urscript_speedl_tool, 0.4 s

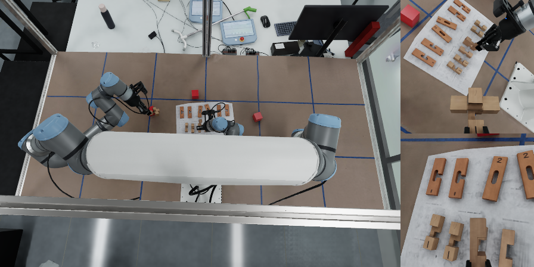R 3 1554 536, -33 92 23, 94 28 22, 18. L -308 1283 539, 44 88 -18, 45 -39 -80, 18. Camera 1635, -1 95 30, 100 1 0

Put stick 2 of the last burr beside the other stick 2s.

speedl(in_tool([-0.023, 0.094, 0.008, -0.38, -0.20, 0.14]), a=5) # right
rq_move(255) # right
speedl(in_tool([0.000, 0.000, 0.000, 0.00, 0.00, 0.00]), a=5) # left
rq_move(254) # left
